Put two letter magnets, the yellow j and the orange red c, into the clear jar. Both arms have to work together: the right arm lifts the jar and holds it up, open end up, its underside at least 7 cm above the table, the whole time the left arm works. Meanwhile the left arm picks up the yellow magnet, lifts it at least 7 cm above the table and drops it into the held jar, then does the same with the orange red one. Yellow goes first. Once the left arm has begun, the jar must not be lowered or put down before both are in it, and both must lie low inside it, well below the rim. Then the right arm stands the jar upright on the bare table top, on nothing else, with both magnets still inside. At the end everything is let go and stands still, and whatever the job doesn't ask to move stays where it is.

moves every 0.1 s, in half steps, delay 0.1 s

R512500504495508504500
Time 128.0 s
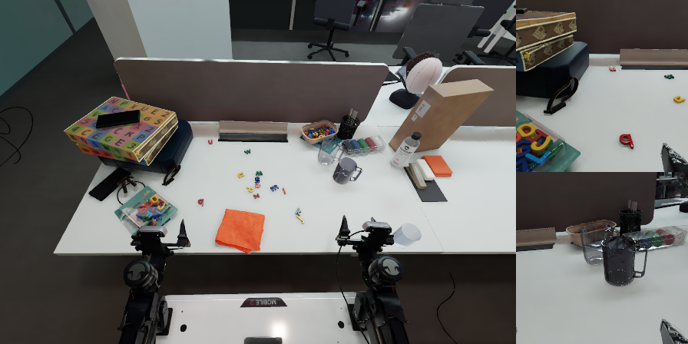C552 R582666331504506600600507496088 L429668329501507600600494499088

R527500507493516507500
R546500510490530510500
R557498513489538512500
R561498513489542512500
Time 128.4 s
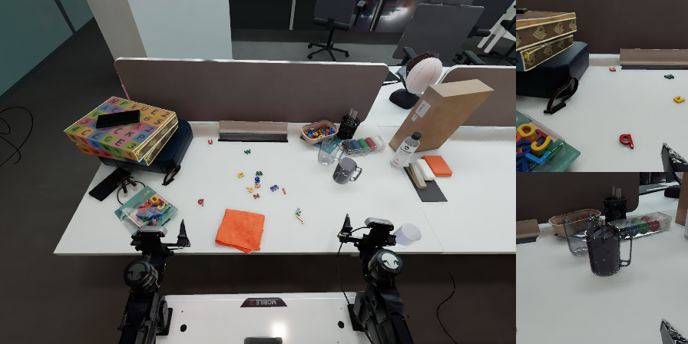C552 R588669333518516597598510481088 L429668329501507600600494499088

R560498512490542510500
R559504510492542509500
R559508507494542508500
R555512504495542507500
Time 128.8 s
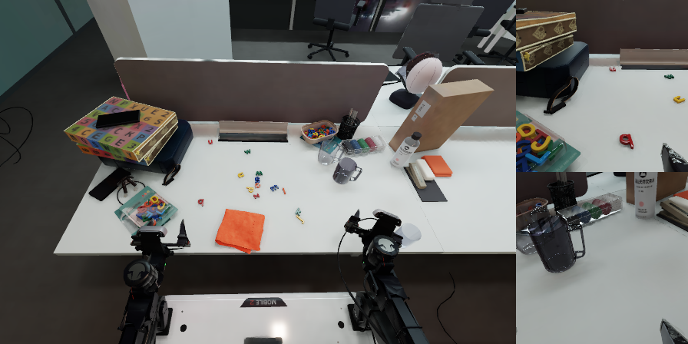C552 R598672335540527588589511456088 L429668329501507600600494499088

R555514502497544505500
R554516499497544500500
R552518495498544499500
R550520488500542497500
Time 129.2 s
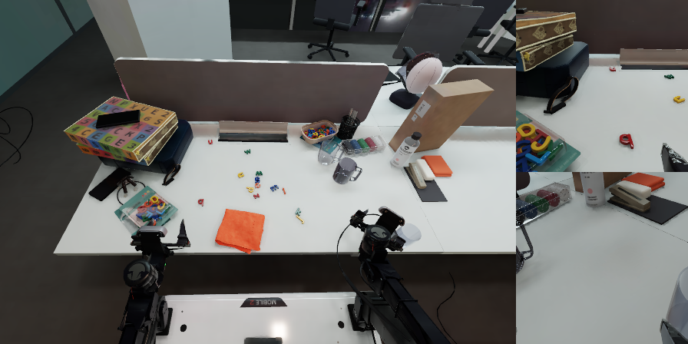C552 R607678336561533572575508434088 L429668329501507600600494499088

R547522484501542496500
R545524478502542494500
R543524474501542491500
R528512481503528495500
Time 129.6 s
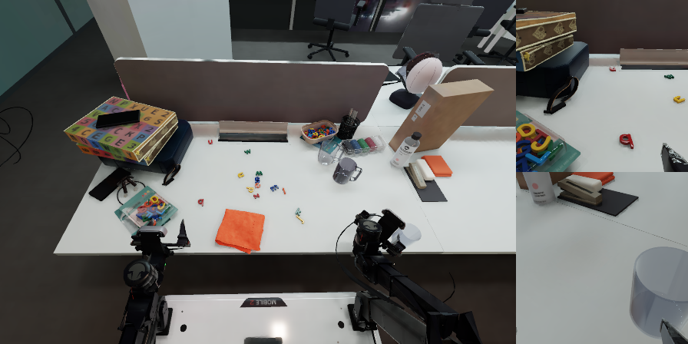C552 R614684333577533554557503418088 L429668329501507600600494499088

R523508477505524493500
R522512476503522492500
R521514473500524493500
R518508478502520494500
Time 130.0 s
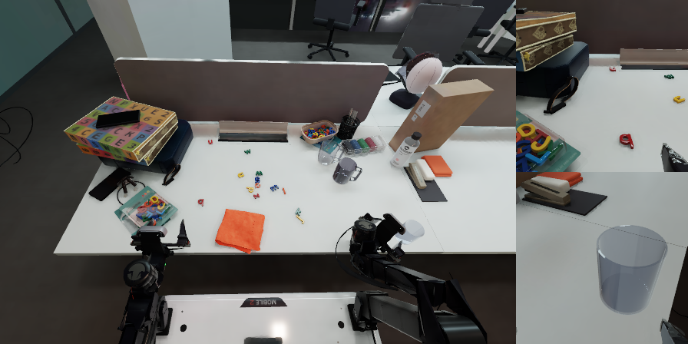C552 R617687330584530545547501411088 L429668329501507600600494499088

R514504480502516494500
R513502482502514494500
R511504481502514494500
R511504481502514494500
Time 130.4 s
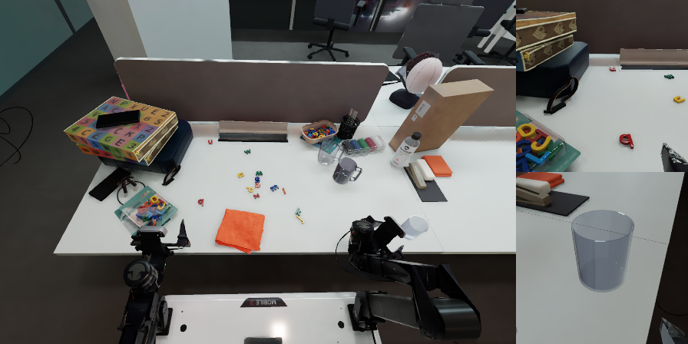C552 R619689328588528538540499408088 L429668329501507600600494499088

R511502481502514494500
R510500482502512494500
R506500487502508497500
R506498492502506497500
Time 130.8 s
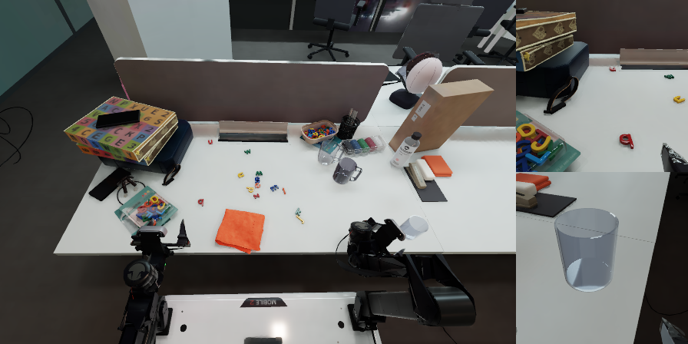C552 R620690326590526534536499407088 L429668329501507600600494499088

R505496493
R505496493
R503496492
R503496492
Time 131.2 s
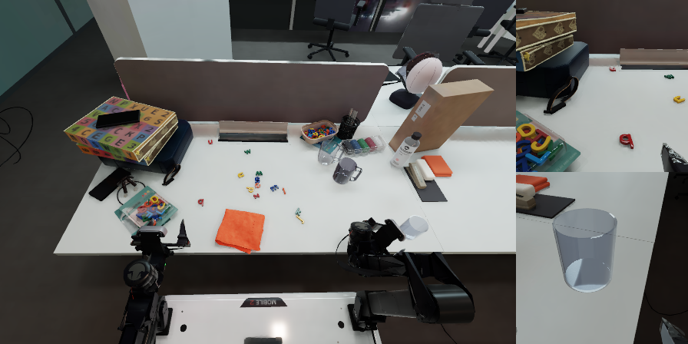C552 R620690326591526534535499406088 L429668329501507600600494499088

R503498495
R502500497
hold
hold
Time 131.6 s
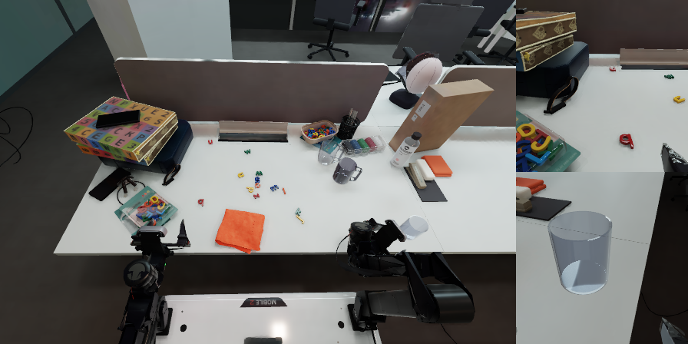C552 R621690326591525533534499406088 L429668329501507600600494499088

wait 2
R514502507500494500500
R530506516500490500500
R545508534502482501500
R552506544502476501500
R556506549503474500500
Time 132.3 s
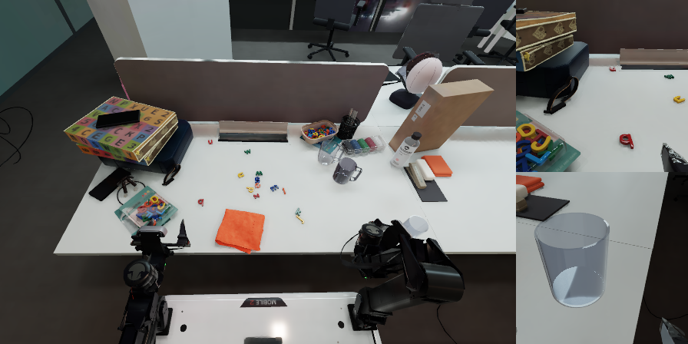C552 R630692328589526536538498407088 L429668329501507600600494499088

R557506552503474500500
R553504549504480498500
R548506546503486500500
R538506536501492498500
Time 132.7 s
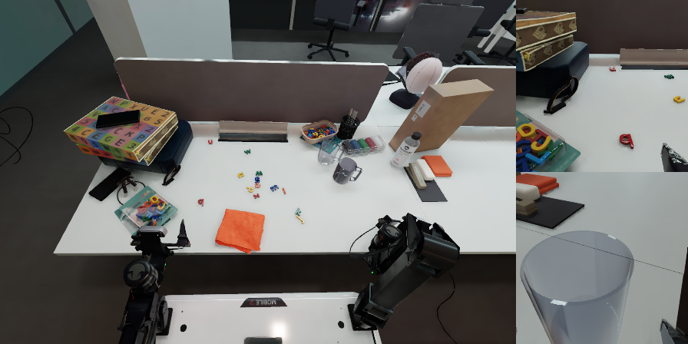C552 R641695335586526544546499411088 L429668329501507600600494499088

R531506529501494498500
R520502521
R511500515502494501500
R502498511502494501460
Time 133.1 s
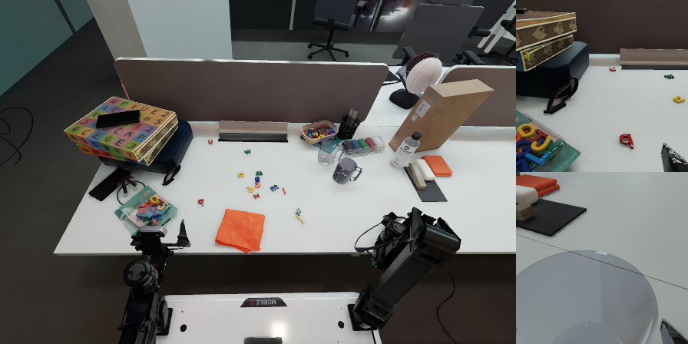C552 R646695338586525545546499411088 L429668329501507600600494499088

R499502509500494500460
R497500508500496500460
R495500507500496500460
R497502505499496502460
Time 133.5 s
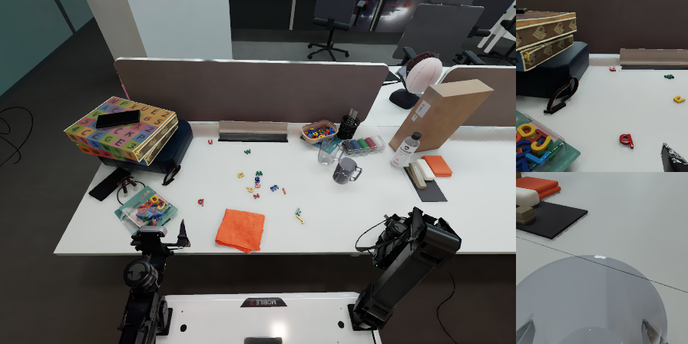C552 R647695338586525545547500412065 L429668329501507600600494499088

R497500505500496500460
R497486505
R497468505
R498446503
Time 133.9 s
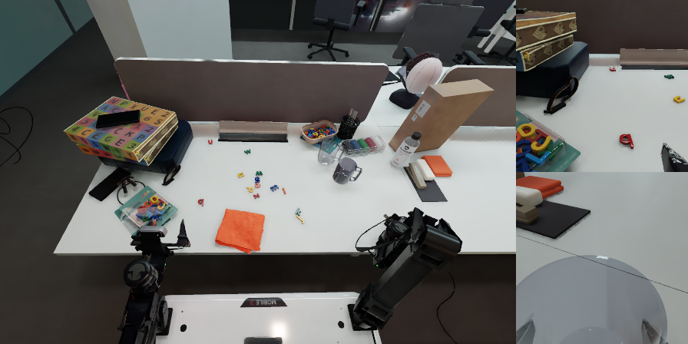C552 R646693339585525547548500412065 L429668329501507600600494499088

R496436502
R491426506
R487422508
R482432509
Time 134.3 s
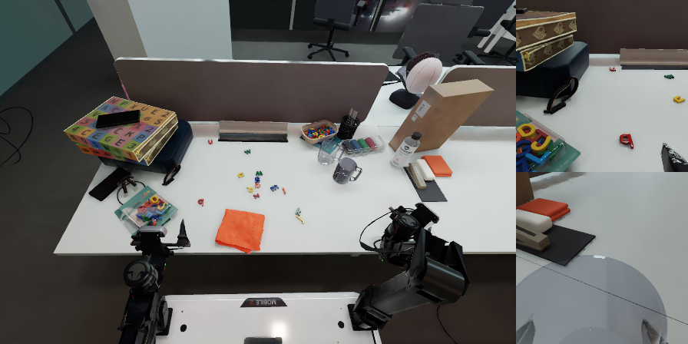C552 R645678340585524548549500413065 L429668329501507600600494499088

R476448510
R487474505
R498490499
R502498497
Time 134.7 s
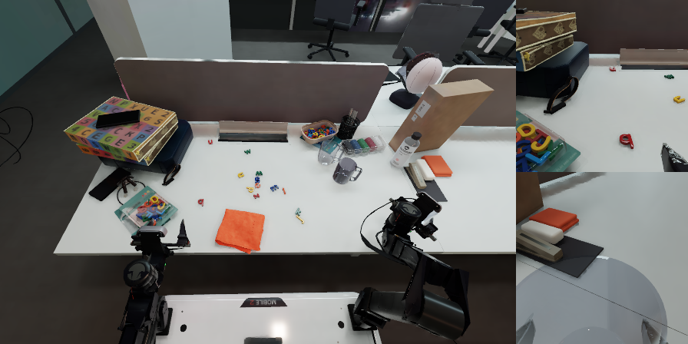C552 R641672342584526547550498413065 L429668329501507600600494499088

R503494500
R503492500
R503492500
R503494500
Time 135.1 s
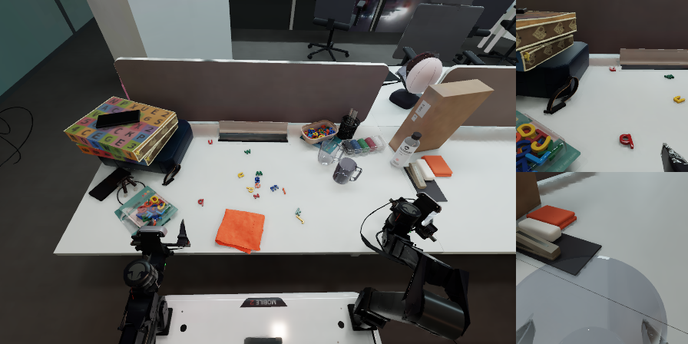C552 R641672342585526547549498413065 L429668329501507600600494499088

R502494501
R500496500
hold
hold
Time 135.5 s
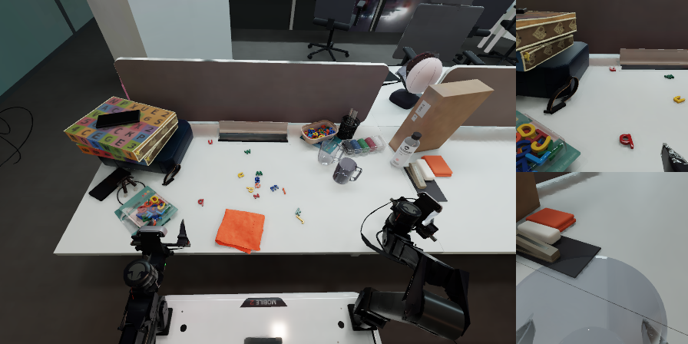C552 R642671342585525547548499413065 L429668329501507600600494499088

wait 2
R492500509500492500490 L508496510499506502500
R483500515500484500490 L515494520497512505500
R470500525500474500490 L530482533500522507492
R463502533499466502490 L540468540503530509493
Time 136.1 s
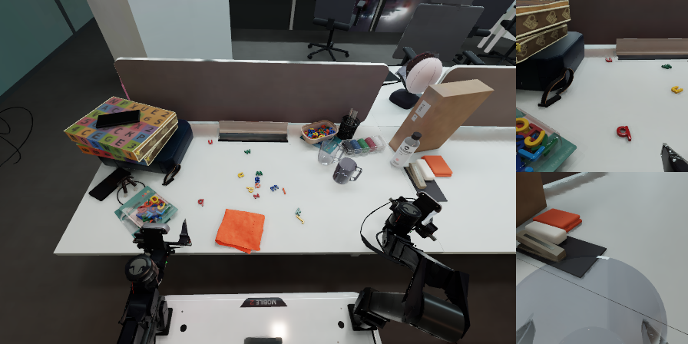C552 R639671343581525553554500416065 L431670333507514599600496494085

R455502537497460500490 L554464545504536512492
R452502537498458499490 L565466547504540515495
R466502525498470499490 L546472532505528511500
R464500524498470499490 L548478529505528511500
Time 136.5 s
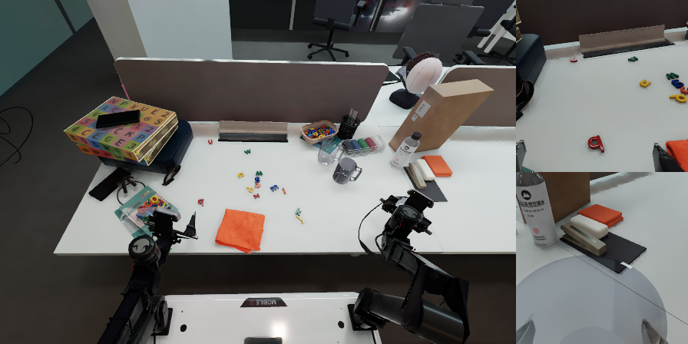C552 R632671348568526569571500430065 L440668341526518595596502473077

R457500526498464499490 L560484532502532511500
R465502522498472499490 L547486523501526508500
R464502521500470500490 L550486523501528508492
R455500522500466500490 L562492526499534512492
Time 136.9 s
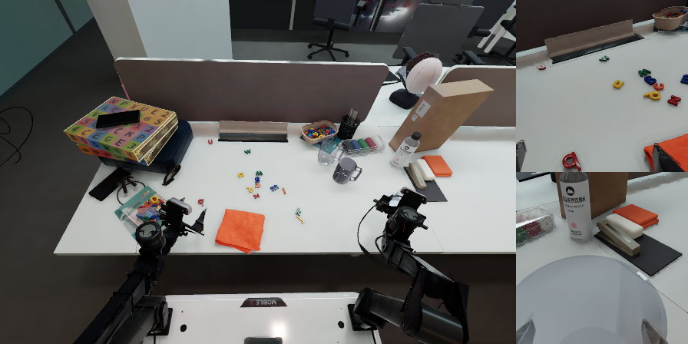C552 R627671352555526579582500443065 L449668347540522589590506457074

R462500520500470500490 L551494518501526508500
R460502519498470499490 L553494515501528508495
R453504518498464499490 L564498520498532510500
R461502514498470499490 L550496515499526509500
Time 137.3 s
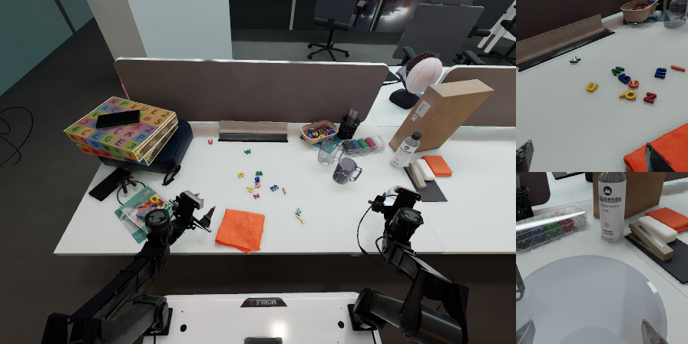C552 R619671355539526589592501460065 L460668352555528579580510441066

R459502513500470497490 L552504512498528510500
R451502515500466497490 L566508514495534511500
R459502513500472500490 L553504508497528508500
R458502512500470500490 L553506505497528508492
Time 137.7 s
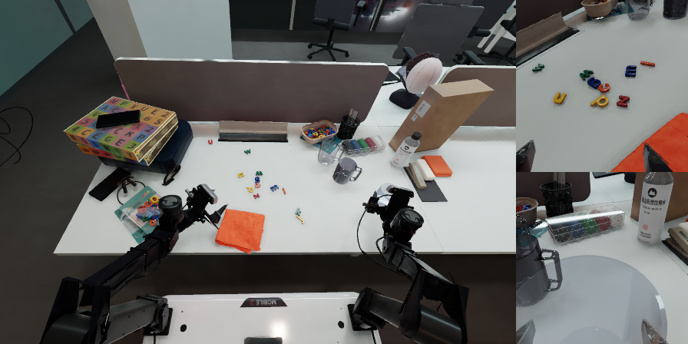C552 R613671357523525594597501476065 L470671355566534567568512428066

R450502512500464500490 L565510509495534511492
R459500510500470500490 L551506504496528509500
R457498509501470498490 L550510501496528509500
R453500508500464497490 L564512506495534511500
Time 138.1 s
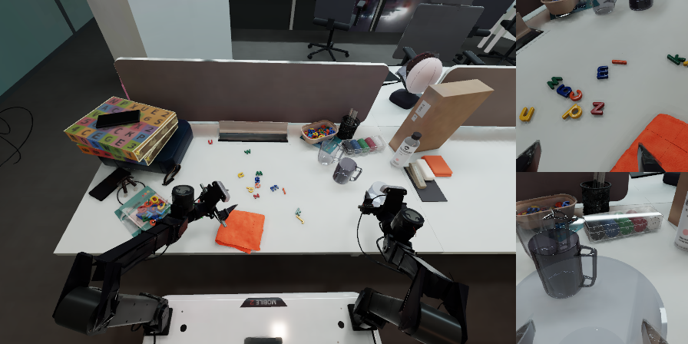C552 R606671358507525597600501493065 L480673357573541555554514417058

R459500506498470499490 L550508501495528507500
R456502504498468499490 L551510497495528507492
R449504503498464499490 L563514500493534510492
R456504504500470500490 L551510497495528507500
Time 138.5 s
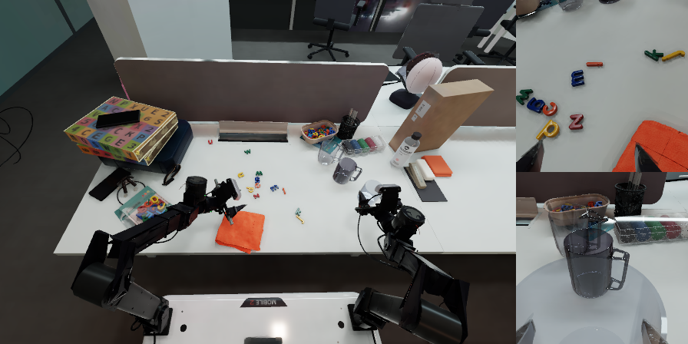C552 R599670359488525596599500512065 L491676359579548538537513408051

R456504501500470500490 L550512491494528508495
R448502501500464500490 L564514496493534510500
R456500501500470500490 L551510494495528507500
R453502497497468500490 L547514489494530508500
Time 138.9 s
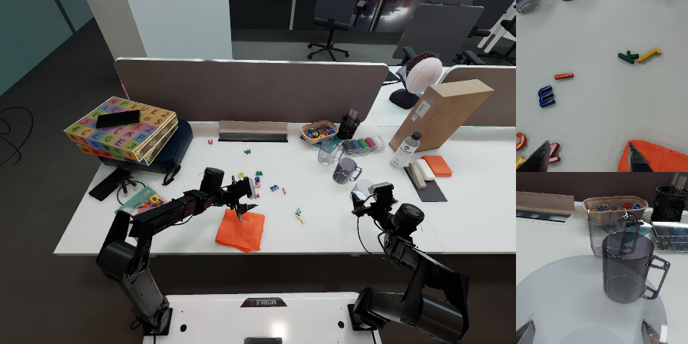C552 R593670360472524593596500529065 L502680359581554522520511403046

R446504497497464500490 L559516492493534510500
R456504496499470502490 L550512488494528505500
R454506492499468502490 L549514483491530506492
R447502492500462500490 L558514490492534509492
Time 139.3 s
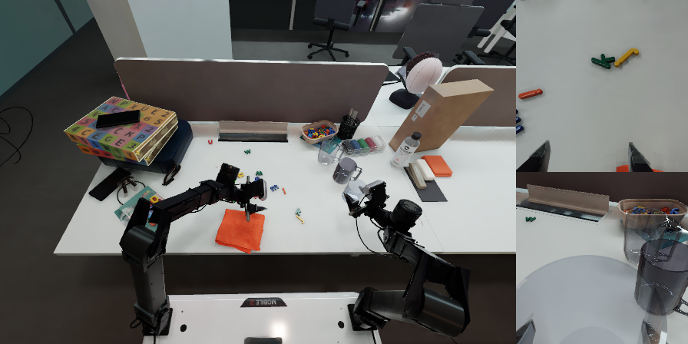C552 R586670360457525587590501544065 L511684360580560507503508400043

R457502492500470500490 L546510486493528507500
R458504490499472502490 L546516479490530508495
R456504489497468500490 L554516486490532508500
R461504490497472500490 L543512484492526504500
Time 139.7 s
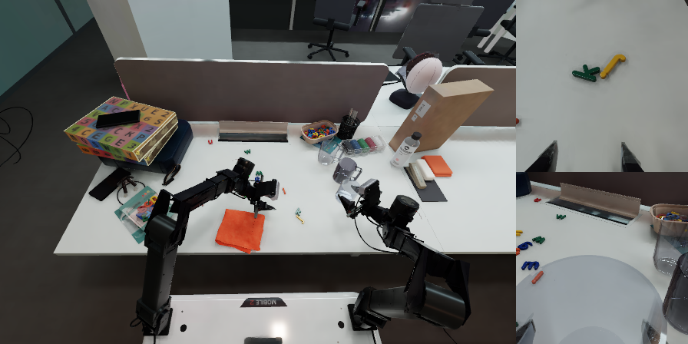C552 R579670359442525578580500560065 L523689361575565491484504401035

R471504489499478502490 L537510475491526506500
R475504490499482502490 L539504483492524504500
R477502491499484502490 L536508484492524504500
R480502491498486503490 L529508479491520503500
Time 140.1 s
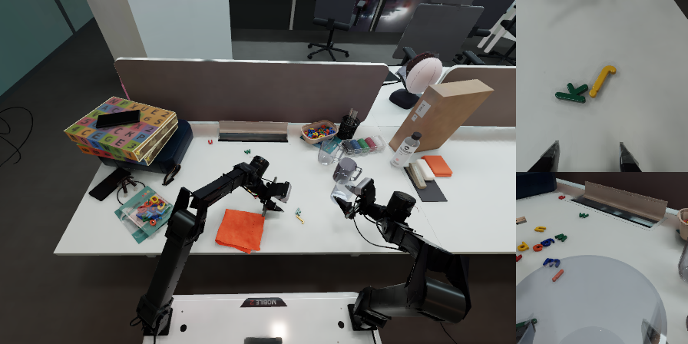C552 R576670359435525572574499567065 L531693359569568478470500405035

R484502491498490503490 L523502482492516501492
R489502492498492503490 L517498485492514501492
R492502494499494502490 L516496484493512500500
R493500493499494502490 L513496482493510500500
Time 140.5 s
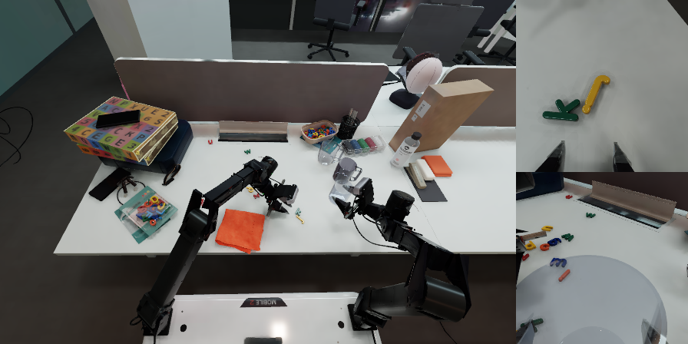C552 R575671358434525571573500568065 L535696358565570471462497408027

R493500493498494503490 L514494483493510500500
R492500494499494504490 L515492486494510501500
R495500497 L512494486494508501500
L505492489496506499500
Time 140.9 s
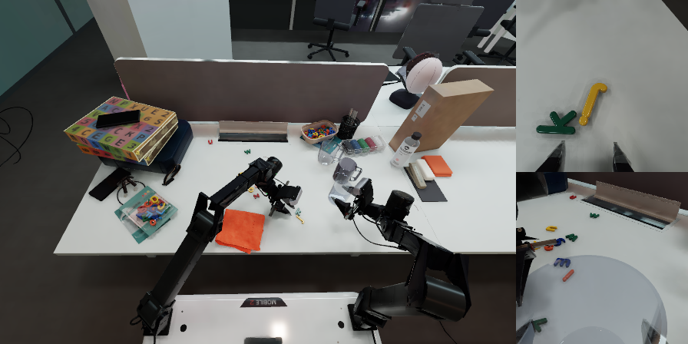C552 R574670358432525569571501570065 L537697357563571467457495410027

L501492491
L500490493
L500490493
L500488493
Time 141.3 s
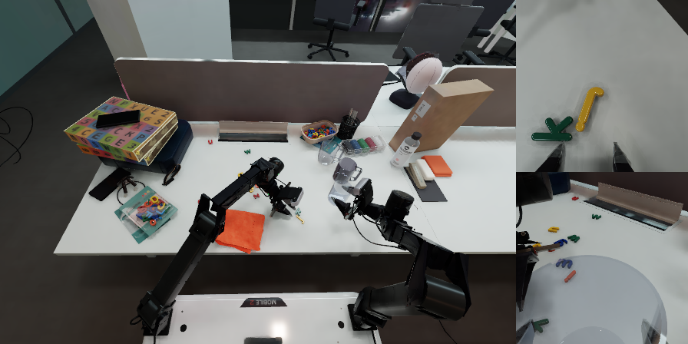C552 R574670358432524569571501570065 L538697356562571466456495410027

L500488493
L502490494
L502490497
L501492498
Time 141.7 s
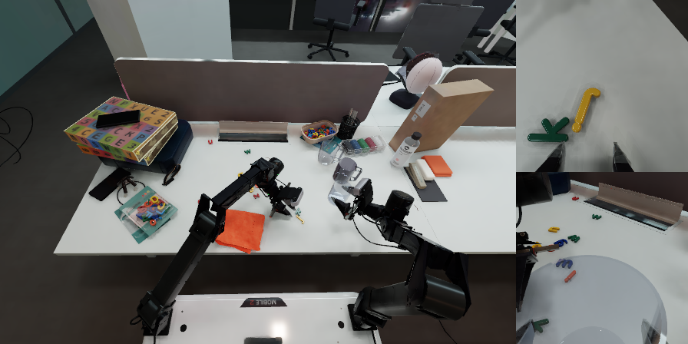C552 R574670358432524569571501570065 L538697355562570465456494410027

L501494498
L500494500
L500496500
hold
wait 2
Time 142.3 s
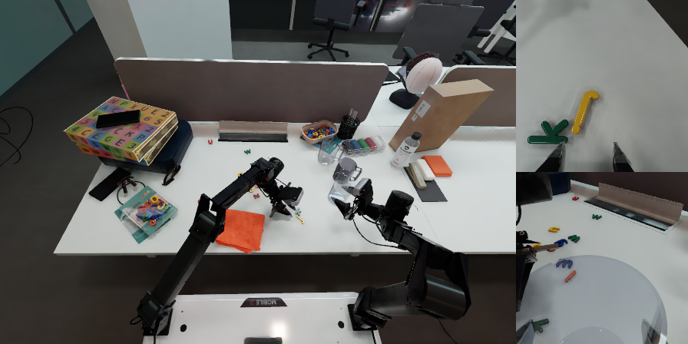C552 R574671358432524569571501570065 L538696355562570464456494411027

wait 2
L511502498504502501500
L523506494510506502500
L533518491517510504500
L536538486521512508500
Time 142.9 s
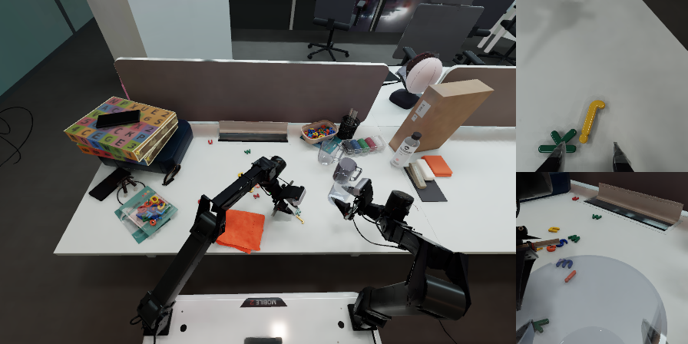C552 R574671358431524569571501570065 L542694354562571466453500412027

L525550493516508509500
L516552501511504505500
L505550506504500505500
L500546507
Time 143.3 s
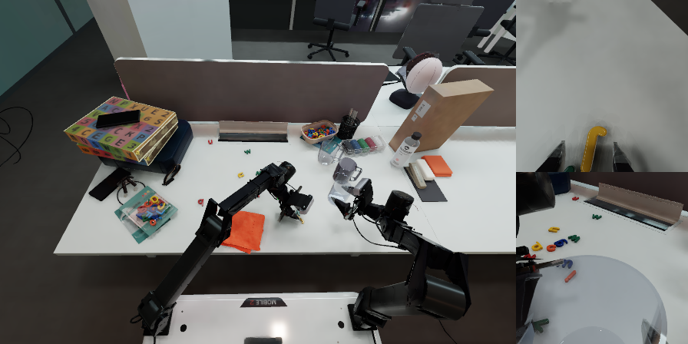C552 R574671358431524569571501570065 L546700353560574468449505414027

L498536503
L498528503
L498520503
L498518503
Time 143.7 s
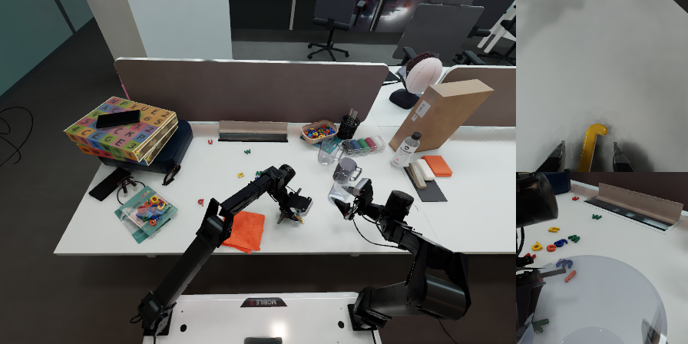C552 R574671358431524569571501570065 L546702353560574468449505414027

L498518503502500504474
L498516503502500504474
L498516503502500504488
L496516502
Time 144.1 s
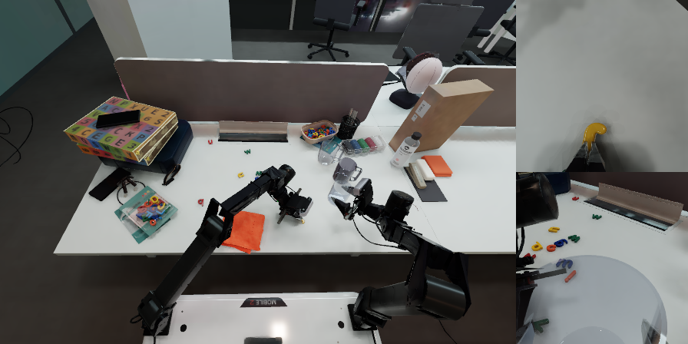C552 R574671358431524569571501570065 L546702353560574469448505414000

L496514502
L496514502
L496508502
L498504503
L496496502
L494486501
L494470498497494498500
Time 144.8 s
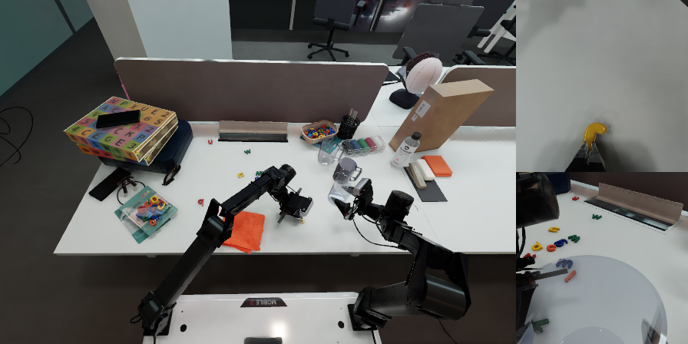C552 R574671358431524569571501570065 L547702353558575470448506415000

L495454497493490493500
L500424497491482484500
L507396497491478474500
L516374499490474466500
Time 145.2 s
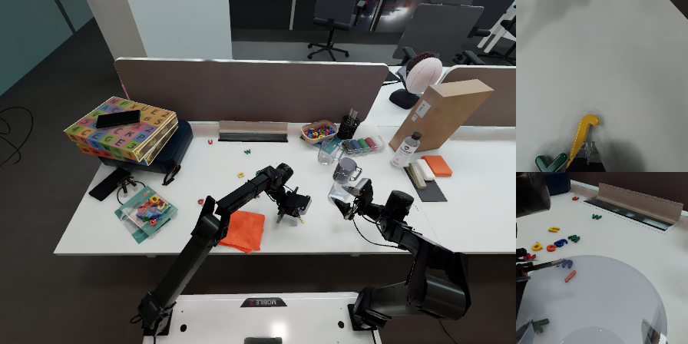C552 R574671358431524569571501570065 L544696353563573473457504410000

L518368498486472464500
L523368499485472465500
L527366499485472465500
L535370502485472465500
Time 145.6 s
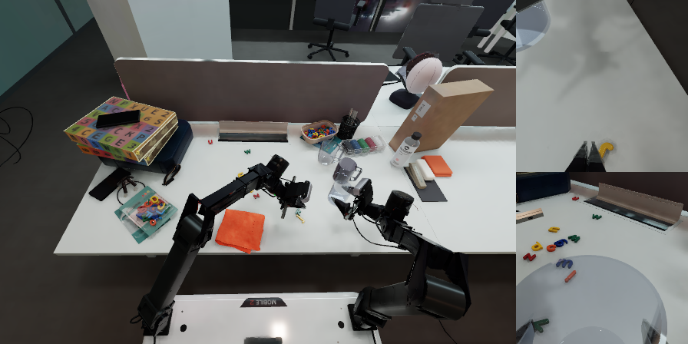C552 R574671358431524569571501570065 L546676354579559484477504403000

L542372503485474465500
L558384504485474465500
L569394509487474466500
L575422515488476472500
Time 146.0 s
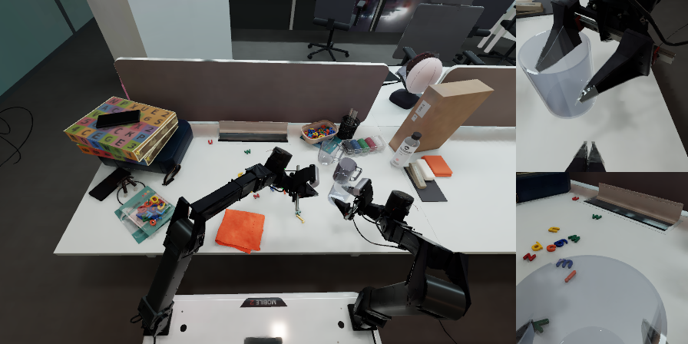C552 R574671358431524569571501570065 L555660356590544495496498400000

L569444516490480476500
L557468516491484482500
L536474511495490487500
L530472509500496490500
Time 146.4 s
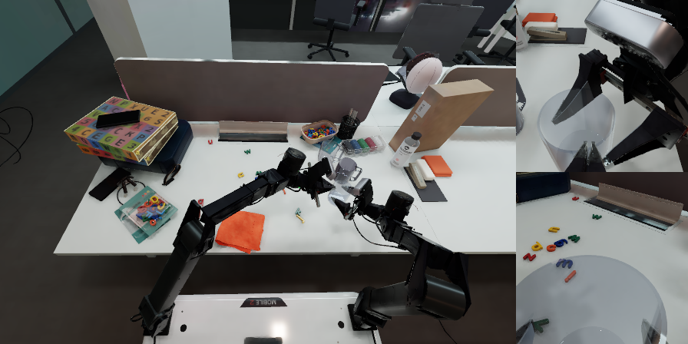C552 R574671358431524569571501570065 L566657358593535504507493400000

L529476508501500491500
L527484504502502494500
L523488499
L517484497
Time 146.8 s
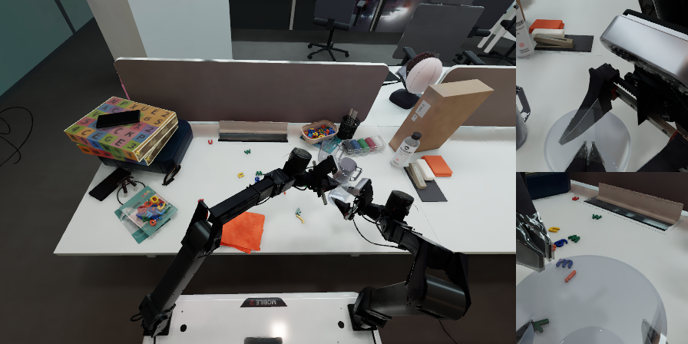C552 R574671358431524569571501570065 L571657361594534505508494401000

L514482498
L516484499
L516486499
L514486498
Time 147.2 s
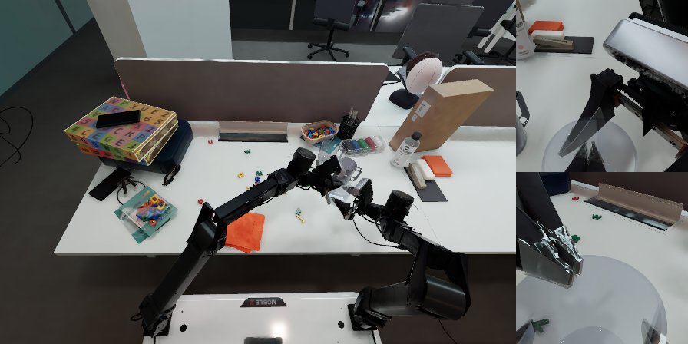C552 R574671358431524569571501570065 L574657362594533505508494400000

L508482496
L502478494
L500478493
L500478493
